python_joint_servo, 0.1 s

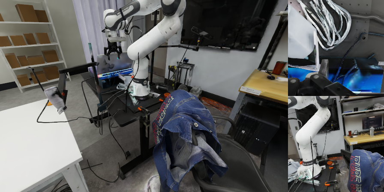R joints -149 -53 -11 -167 -9 114 26, 96 -255 294, 0 0 -100, 100 4 0, 87. Camera 512 746 529, -51 -70 -49, -81 59 0
arm.servo_j([-2.594, -0.932, -0.188, -2.915, -0.163, 1.997, 0.454])
arm.gripper.move(0.087)

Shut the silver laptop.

arm.servo_j([-2.592, -0.849, -0.206, -2.863, -0.173, 2.024, 0.443])
arm.gripper.move(0.088)
